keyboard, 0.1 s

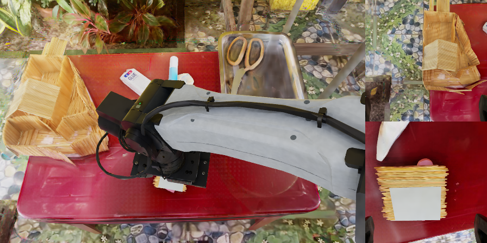R -18 519 140, 6 100 -4, 98 -6 -17, 92. L -364 250 223, -2 88 47, 100 1 3, 98. Camera 568, 0 89 45, 100 0 0

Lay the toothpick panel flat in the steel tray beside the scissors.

R> f3 x1
